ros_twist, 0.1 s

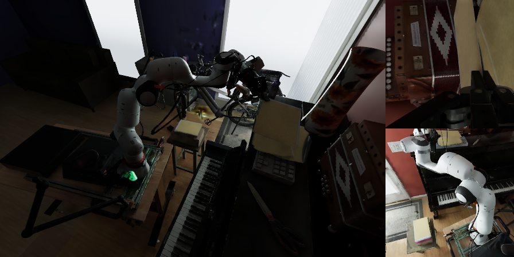R 101 -681 686, -85 -50 -18, 15 9 -98, 4. Camera -556 -518 1102, 69 17 -70, 23 -97 0

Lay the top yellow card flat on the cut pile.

twist: {linear: {x: -0.039, y: -0.052, z: -0.020}, angular: {x: 0.02, y: 0.00, z: 0.06}}
gripper: {position: 0.000}
